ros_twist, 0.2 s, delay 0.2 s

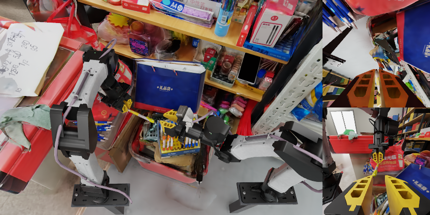R 217 70 199, 42 91 -2, 91 -42 2, 24. L 288 215 161, -16 -32 -93, 80 -60 7, 5. Camera -158 87 959, 49 0 -87, -1 -100 0

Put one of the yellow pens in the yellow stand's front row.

right_twist: {linear: {x: 0.000, y: 0.000, z: 0.000}, angular: {x: 0.00, y: 0.00, z: 0.00}}
right_gripper: {position: 0.024}
left_twist: {linear: {x: 0.000, y: 0.000, z: 0.000}, angular: {x: 0.00, y: -0.02, z: -0.01}}
left_gripper: {position: 0.001}
